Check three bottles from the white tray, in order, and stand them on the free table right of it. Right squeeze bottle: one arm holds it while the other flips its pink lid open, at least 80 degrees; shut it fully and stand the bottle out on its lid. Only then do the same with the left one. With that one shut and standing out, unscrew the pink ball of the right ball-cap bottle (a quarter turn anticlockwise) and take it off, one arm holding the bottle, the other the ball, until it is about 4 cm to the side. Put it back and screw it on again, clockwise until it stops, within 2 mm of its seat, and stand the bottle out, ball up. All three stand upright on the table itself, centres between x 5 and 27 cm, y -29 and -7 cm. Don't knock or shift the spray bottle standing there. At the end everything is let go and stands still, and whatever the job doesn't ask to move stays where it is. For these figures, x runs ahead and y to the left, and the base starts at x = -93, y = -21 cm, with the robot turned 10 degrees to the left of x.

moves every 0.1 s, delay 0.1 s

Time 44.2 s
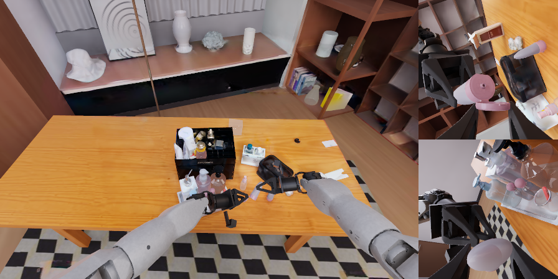C547 R548694362404529503527586544038e610630265 L537700355590532530461590520030e430638258 E500547

hold
L501499500500500500504
R502500499500504501490 L501499500499498496500
R502501499499507502490 L501500499499496493490
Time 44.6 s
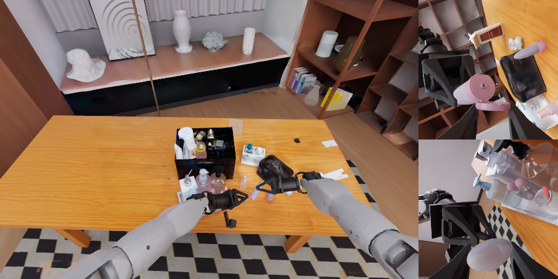C547 R548694362404528503527586544038e610630264 L537700355590532530461590520030e431638258 E500547

R503504495498510503490 L501503497498493489490
R505505492497512503490 L503505496496490487504
R507506490496515504490 L505505493495488485500
R507508488496516505490 L505506493494487484490
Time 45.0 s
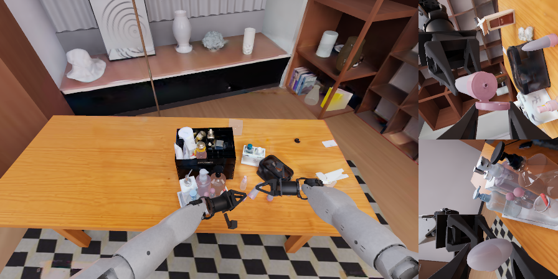C547 R548694362404523518529588538038e612634255 L536700356590519540474596514030e433641253 E500547

R505509487495518505490 L505507492492486482490
R504508487495520505490 L505507493491484481504
R504508487496521506490e497516453 L504506494490483482500
R503508486496522506490e493515452 L505506493489483483490
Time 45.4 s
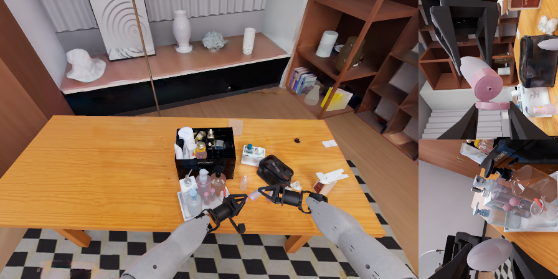C547 R550694359410518540530592526038e611641239 L537700355582501557497600502030e441646244 E500547

R502508486495520505490 L505507492488484485490
R501506488496518505490 L504506494488483486490
R498506490497516505490 L504504495489485489504
R498505491497514504490 L505504496490487491500
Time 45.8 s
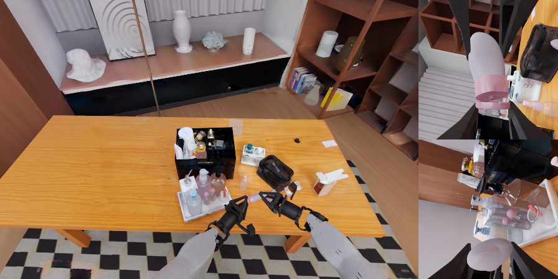C547 R551696355423514562527595513038e607646223 L538700353565494575520598490030e449651233 E500547

R498505493497511502490 L505503496491490493490
R499505495498509502490 L504503498493492494490
R499502498499505501490 L504502498496496497490
L504501499497499498504
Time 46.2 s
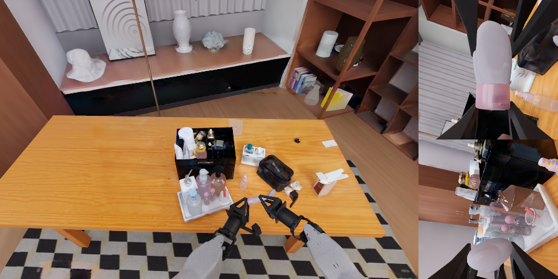C547 R551698353432513572525597506038e602648215 L538702352554497584529594485030e454652227 E500547

L503499500
R500498502 L503499501499501499490
L503499501
L503500501499501499504
